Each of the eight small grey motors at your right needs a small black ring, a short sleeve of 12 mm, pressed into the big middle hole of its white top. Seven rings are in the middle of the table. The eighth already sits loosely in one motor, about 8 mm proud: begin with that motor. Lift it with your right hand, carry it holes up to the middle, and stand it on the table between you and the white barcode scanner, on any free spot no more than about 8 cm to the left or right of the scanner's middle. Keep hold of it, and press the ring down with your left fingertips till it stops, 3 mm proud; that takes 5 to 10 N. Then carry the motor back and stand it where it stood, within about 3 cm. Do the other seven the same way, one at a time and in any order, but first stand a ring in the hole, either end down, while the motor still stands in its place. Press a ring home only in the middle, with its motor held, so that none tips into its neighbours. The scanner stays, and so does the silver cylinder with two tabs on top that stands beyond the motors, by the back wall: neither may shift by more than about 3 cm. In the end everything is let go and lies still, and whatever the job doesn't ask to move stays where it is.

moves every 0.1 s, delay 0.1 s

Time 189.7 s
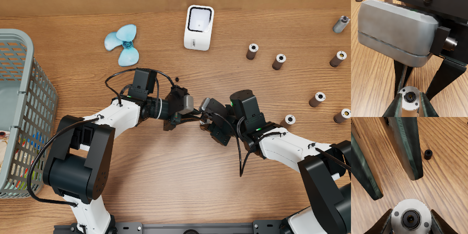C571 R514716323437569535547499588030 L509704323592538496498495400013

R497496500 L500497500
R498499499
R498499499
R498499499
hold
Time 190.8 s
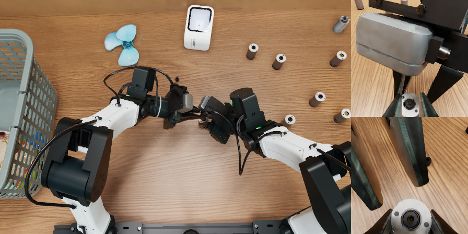C571 R513714323435568535546499589030 L509702323593537496497496400013

R521479515502508501490 L466492501502496500500
R528477523503510501490 L465490501506493499500
R533482525502512501490 L465492495504489499500
R535487523501512500490 L465501488499485499500
R534488523501512500490 L471507487495486499500
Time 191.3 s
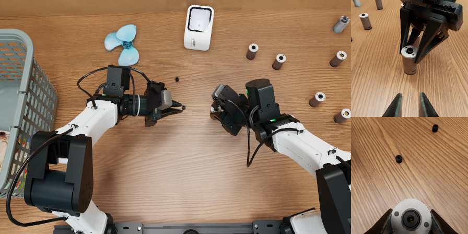C571 R524708330440568542557499582030 L494697325593537510509504400013

R535488523501512500490 L477510486491487500500
R535488524501513500490 L482511488490489500500
R536489524501514500490 L483512490491489500500
R536489524501515500490 L484512491492490501500
R538491524500516500490 L484513491491490501500
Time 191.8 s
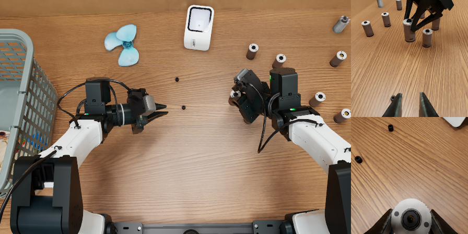C571 R538703339447567552570499571030 L485695323591534524524505403013

R539493525499517499490 L484513491492490501500
R540495525499517499490 L484513491492491501500
R540498525498518499490 L484513491492491501500
R541503524497518499490 L485513491493492500500
R541506523496519499490 L490514491493494500500
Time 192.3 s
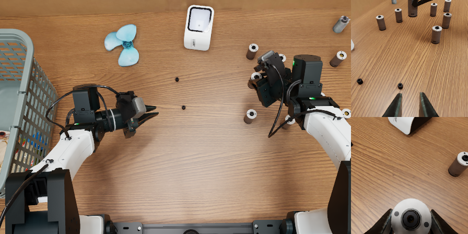C571 R552696349458565564583498556030 L478694322587535534535504406013

R542506523496519499490 L496514492493496500500
R542505523496520499490 L499514493493498500500
R543504524497520499490 L499514493493498500500
R543504524497520499490 L500514493493498501500
R544505524496520500490 L500514493493498501500
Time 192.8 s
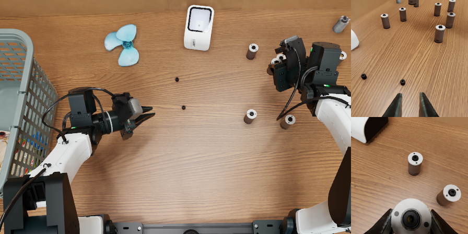C571 R566693359473565571593499537030 L476694322587535536538503407013

R544505523496520500490 L500512494494499500500
R544505523497520499490 L500508496496499500500
R544505523497520499490 L500506497497500500500
R545506523497520499490 L500505498
R546509523497520499490 L500503499
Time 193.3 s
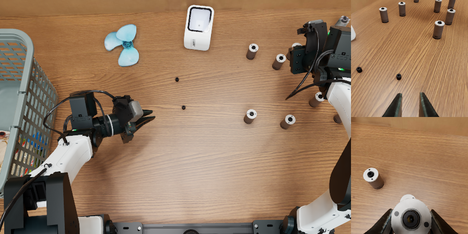C571 R580690368487565575598500518030 L476697320586536536539500408013

R546511522497520499490 L500502500
R546514522496520500490 L500502500
R546516522496520500490 L500502500
R546521522497520499490
R545525520497519499490
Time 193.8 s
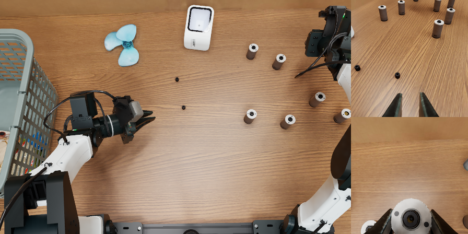C571 R596690379503566575600501495030 L476698320586537535539498408013

R542533518497518499490
R540538516497518499490
R533542512497517499490
R527542508497516499490
R521537504498513499490
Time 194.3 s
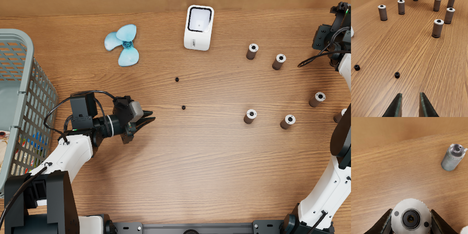C571 R608699387516567573597502477030 L476698320586537535539498408013

R517532502498511498490
R514529500498510498490
R511531499498510498490
R509533498497508499490
R508535495496506499490
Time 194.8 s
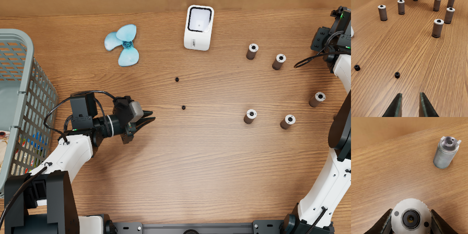C571 R611705389522566572595502469030 L476698320586537535539498408013

R506534493495505499490
R505530493495504499490
R505531492495504499490
R505533492495504499490
R504536491495504499490
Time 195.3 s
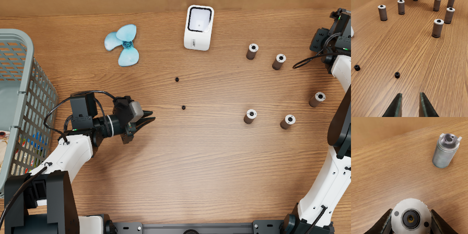C571 R612708390523565573595502468030 L476698320586537535539498408013

R504538490494504499490
R504537489493504499490
R504535488493504499490
R503532488494504499490
R503530488494504499490
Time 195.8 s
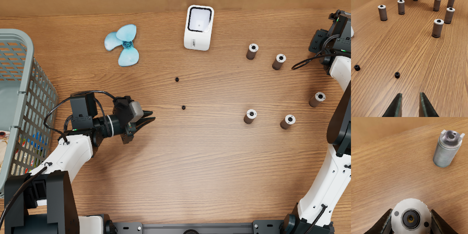C571 R612710391524564573594502467030 L476698320586537535539498408013

R504530488494504499490
R504529488494504499490
R503526489494503500490
R502517493496502500490
R501505498
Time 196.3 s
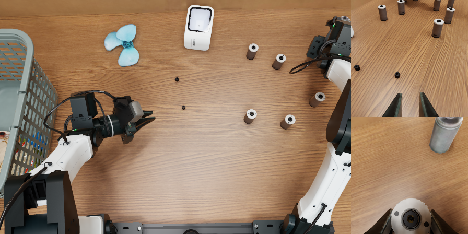C571 R613716388526567570594500465030 L476698320586537535539498408013

hold
hold
hold
hold
R500500500500500500525
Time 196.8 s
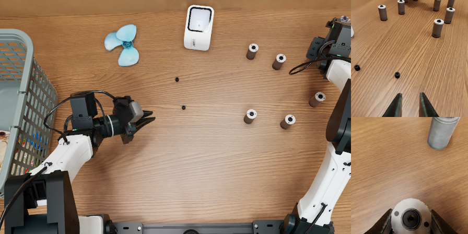C571 R613718388527568568593500464030 L476698320586537535539498408013

R499500500500500500525
R500500500500500500515
hold
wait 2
R499485500
R500470500
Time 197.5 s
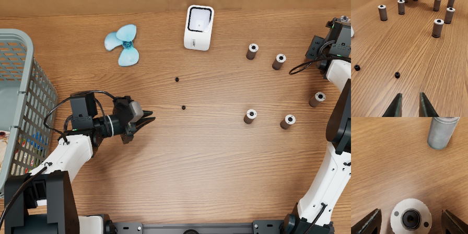C571 R613718388527568568593500464053 L476698320586537535539498408013

R498453500501499500500
R498432506506497498500
R500428513510497497500
R489431511511495497500
R477444502508492498500
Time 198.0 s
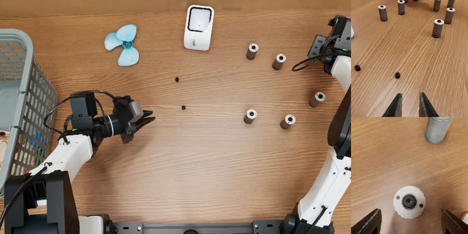C571 R612711384526572564593499464053 L476698320586537535539498408013

R464458494506490499500
R455468488504488499500
R452477486503487500500
R453481486503487500500
R454482486503486499500
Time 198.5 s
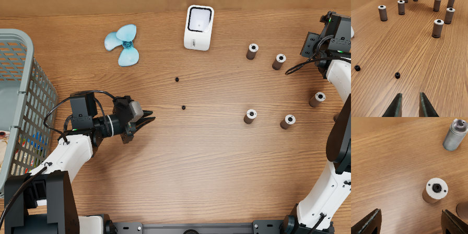C571 R602703381521570569596499471053 L476698320586537535539498408013

R454482486503486499500
R453484486504486499474
R454485486504486500474
R454488485503486500488
R454489485503485500500
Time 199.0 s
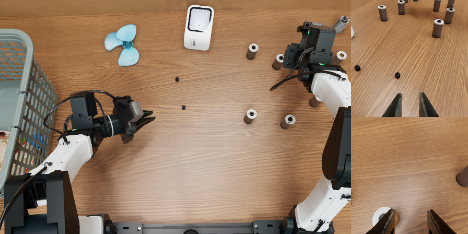C571 R584703374510570571599499486028 L476698320586537535539498408013

R454489485504485500500
R454489485504485500500
R454490484503485500500
R454490484503485500500
R454490484504485500500
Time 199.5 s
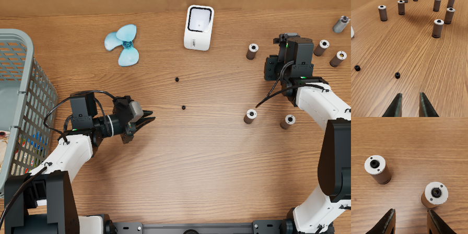C571 R567705367499570572600499502028 L476698320586537535539498408013

R455490484504485500500
R455491483503485501500
R455491483503485501500
R455491483503485501500
R455492482503485501500
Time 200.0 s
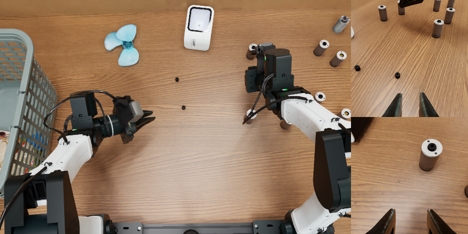C571 R551706360487569571598500518028 L476698320586537535539498408013

R455492482503485501500
R455492482503485501500
R455492482504485501500
R455492482504486501500
R456493481503486501500
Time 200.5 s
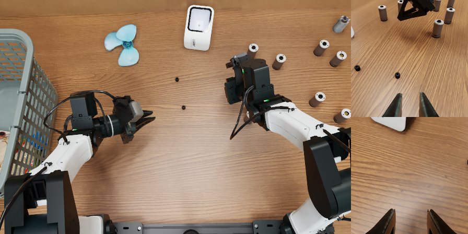C571 R534708353475569568594500534028 L476698320586537535539498408013

R456494482503487501500
R457495482503487501500
R458498481502488501500
R459502480501488500500
R459505480500489500500
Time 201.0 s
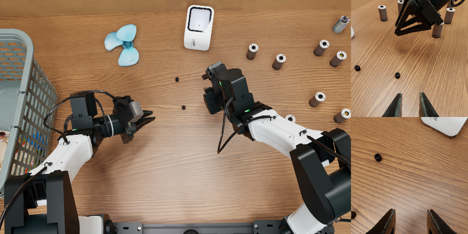C571 R517708347464567565587500549028 L476698320586537535539498408013

R463509482499491500500
R468511484499492500500
R475509489500495500500
R479506492500496500500
R483507493500497500500
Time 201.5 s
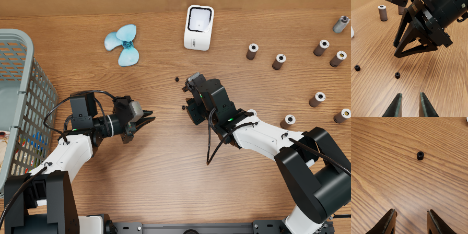C571 R505711340457567560581500558028 L476698320586537535539498408013

R483507495501497500500
R488504497
R492507498
R495508499
R495510498
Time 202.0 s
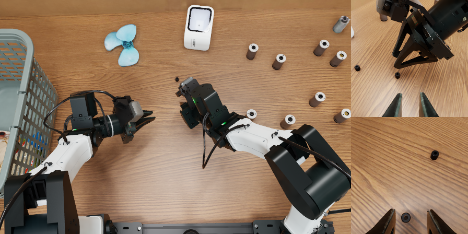C571 R500714339455566560580499561028 L476698320586537535539498408013

R496509496
R497510496
R498510496
R498513496
R499514495
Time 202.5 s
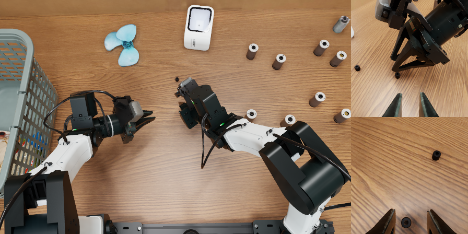C571 R499716339455566560580499561028 L476698320586537535539498408013

R499511495
R499508495
R498505496
R498504496
R498504496
R498504496
R499503496
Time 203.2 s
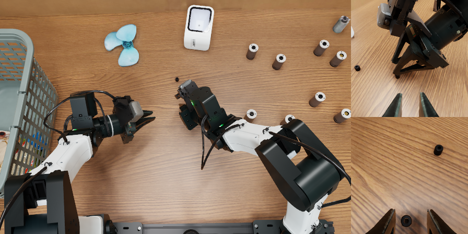C571 R499719339455566560579499561028 L476698320586537535539498408013

R499503497
R500501499
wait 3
R499505500499499500500
R498510500
R498512500
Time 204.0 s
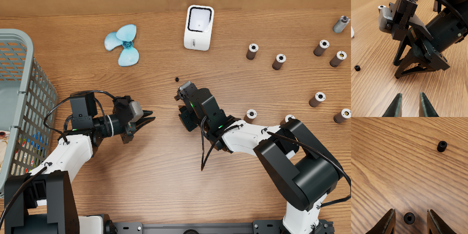C571 R499720338455567559579499561028 L476698320586537535539498408013

R498511500
R498506500
R499504499
R499502499
hold
